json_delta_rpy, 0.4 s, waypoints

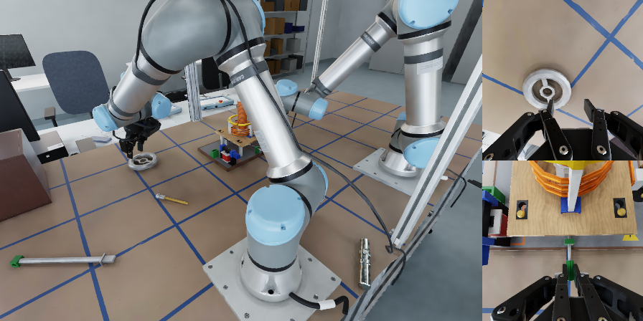R 406 -4 48, 26 1 -97, 3 -100 0, 14. L 691 464 88, 22 15 -97, -55 83 0, 58. Camera -235 641 579, 66 -52 -54, -63 -78 -1

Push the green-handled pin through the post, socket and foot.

{"right": {"position": {"x": 5.8, "y": 0.2, "z": 0.0}, "rotation": {"roll": -0.1, "pitch": -0.1, "yaw": 0.0}, "grip": 0.00}, "left": {"rotation": {"roll": -0.1, "pitch": 0.1, "yaw": 0.1}}}
